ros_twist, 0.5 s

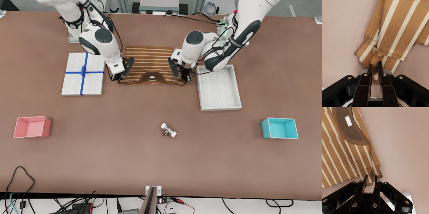R 342 -224 31, -1 -2 -100, 94 -34 0, 27. L 346 163 26, 0 0 -100, -95 -32 0, 12. Camera 837 30 933, -31 0 -95, -2 100 0

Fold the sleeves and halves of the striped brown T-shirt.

right_twist: {linear: {x: -0.001, y: -0.001, z: -0.003}, angular: {x: 0.00, y: 0.00, z: 0.00}}
right_gripper: {position: 0.028}
left_twist: {linear: {x: 0.000, y: 0.000, z: 0.000}, angular: {x: 0.00, y: 0.00, z: 0.00}}
left_gripper: {position: 0.000}
